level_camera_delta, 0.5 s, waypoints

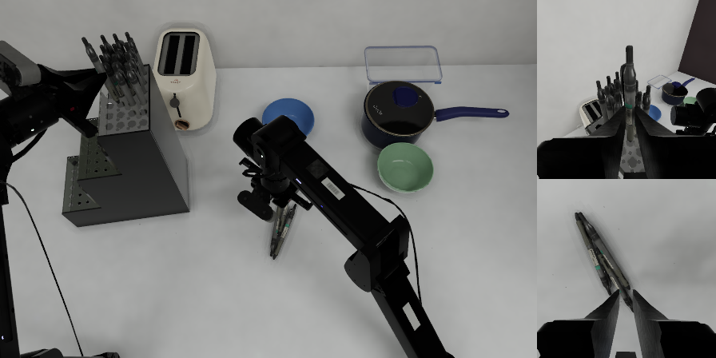R 4 834 367, 0 100 0, -78 0 63, 15. L -258 482 408, 61 24 76, 78 0 -63, 10. Camera 902, -1 90 44, 100 1 0

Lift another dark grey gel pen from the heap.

R501501497499441500499 L502500503501500500490
